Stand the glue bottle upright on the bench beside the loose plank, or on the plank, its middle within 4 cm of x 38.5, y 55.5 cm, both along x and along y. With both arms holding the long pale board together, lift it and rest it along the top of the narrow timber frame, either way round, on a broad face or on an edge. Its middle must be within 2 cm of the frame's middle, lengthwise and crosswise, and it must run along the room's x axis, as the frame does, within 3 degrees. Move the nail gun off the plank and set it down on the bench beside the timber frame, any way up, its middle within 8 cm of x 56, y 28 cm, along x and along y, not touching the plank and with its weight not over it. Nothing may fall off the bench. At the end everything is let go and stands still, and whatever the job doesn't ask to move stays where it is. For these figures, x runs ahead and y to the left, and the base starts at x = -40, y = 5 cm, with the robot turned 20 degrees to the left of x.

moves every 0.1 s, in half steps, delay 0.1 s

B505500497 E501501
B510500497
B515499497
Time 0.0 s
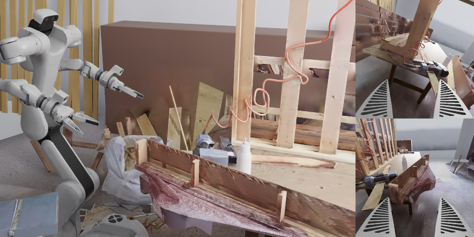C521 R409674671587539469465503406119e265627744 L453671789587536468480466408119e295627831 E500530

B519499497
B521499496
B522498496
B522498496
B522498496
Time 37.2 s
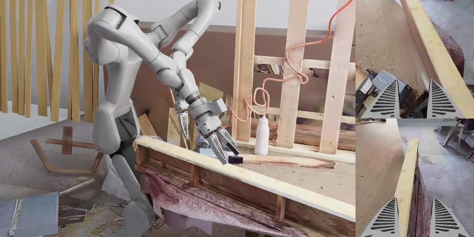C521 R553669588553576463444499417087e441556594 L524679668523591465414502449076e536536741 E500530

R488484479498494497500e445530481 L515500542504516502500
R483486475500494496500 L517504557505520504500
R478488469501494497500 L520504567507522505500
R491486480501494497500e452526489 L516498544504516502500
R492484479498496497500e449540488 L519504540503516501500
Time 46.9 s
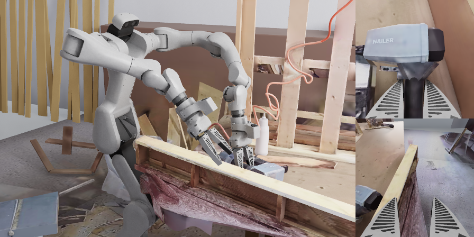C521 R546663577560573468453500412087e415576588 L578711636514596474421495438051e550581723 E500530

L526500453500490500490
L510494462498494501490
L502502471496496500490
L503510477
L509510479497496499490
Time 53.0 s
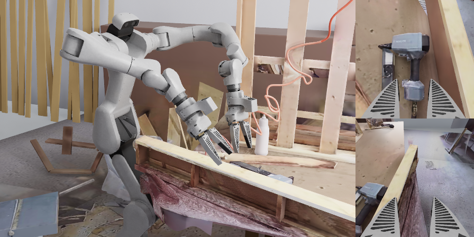C521 R546663577560573468453500412087e415576588 L573684641516595475427494432076e553569737 E500530

hold
hold
hold
hold
hold
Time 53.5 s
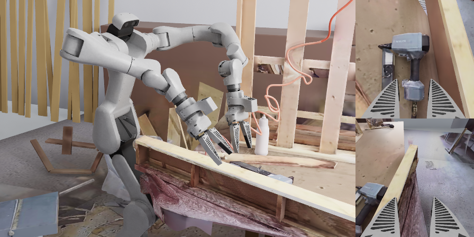C521 R546663577560573468453500412087e415576588 L573684641516595475427494432076e553569737 E500530

done
